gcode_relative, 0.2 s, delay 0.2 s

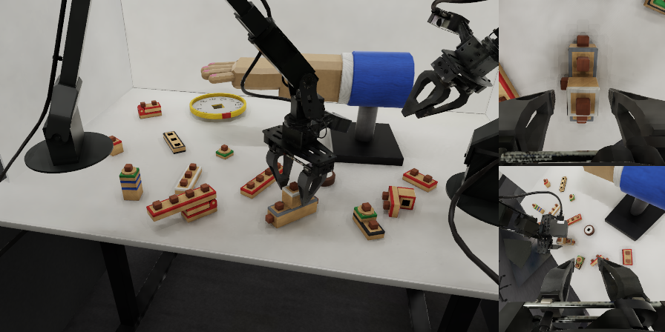R 225 -229 209, 13 61 -79, 72 -60 -35, 46. L 155 -29 63, -1 -1 -100, -71 -70 1, 56. Camera -451 -73 476, 84 17 -52, 20 -98 0

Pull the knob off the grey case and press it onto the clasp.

T1 G91 G1 X0.0 Y0.0 Z0.0 A0.0 B0.0 C0.0 S45.9
T2 G91 G1 X0.0 Y0.0 Z0.0 A0.0 B0.0 C0.0 S0.0
